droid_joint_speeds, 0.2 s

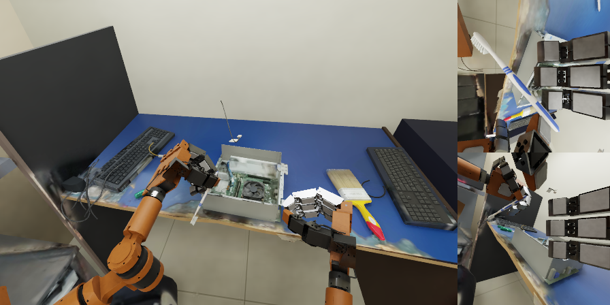R joints 71 -103 -103 -92 36 -41 21, 428 -155 208, 29 95 -12, -71 30 64, 35, tips -132 -56 129, -135 -96 128, -111 -122 126, -90 -148 113. L joints -107 -80 -38 104 -123 46 -114, 539 37 206, -21 -75 -62, 77 26 -58, 11, tips -136 68 120, -117 89 116, -83 104 113, -61 129 102. Torso joints 609. Base. Camera 82 -3 679, 78 0 -62, -1 -100 -1

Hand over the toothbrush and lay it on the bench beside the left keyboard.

[0.01, 0.00, -0.01, 0.00, 0.00, 0.00, 0.00, 0.70, 0.000, 0.000, 0.000, 0.000, 0.000, 0.000, 0.000, 0.000, 0.000, 0.000, 0.000, 0.000, -0.39, 0.50, -0.05, 0.12, -0.75, 0.11, 0.85, 0.91, 0.000, 0.000, 0.000, 0.000, 0.000, 0.000, 0.000, 0.000, 0.000, 0.000, 0.000, 0.000, 0.000, 0.000, 0.000, 0.00]
